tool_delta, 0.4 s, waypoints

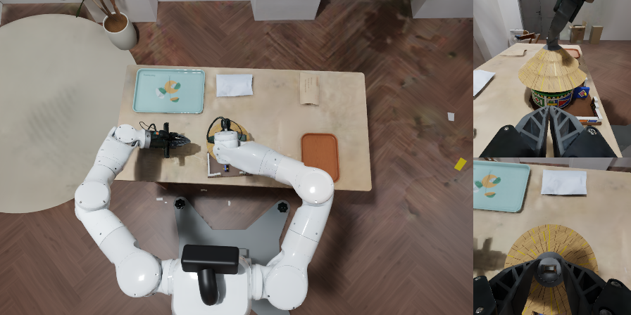R -51 1198 409, -3 87 49, 100 0 6, 28. L -222 1246 402, 90 42 6, 6 0 -100, 0. Camera 1398, -1 97 26, 100 1 0

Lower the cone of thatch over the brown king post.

R496500507500500500494 L500500500500500500500
